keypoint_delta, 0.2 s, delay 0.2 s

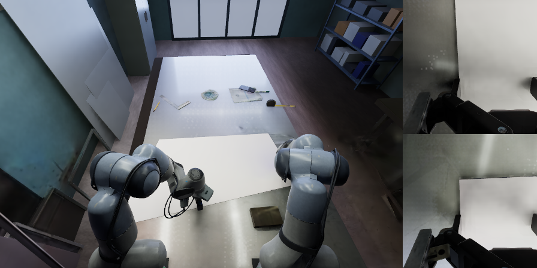R 560 1105 634, -7 100 1, -98 -6 -21, 88. L -33 1105 486, 0 100 7, -23 -7 97, 88. Camera 1109, -1 73 68, 100 1 0

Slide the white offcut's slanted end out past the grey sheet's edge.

R487501497501501492500499494 L490500504497500499497500499
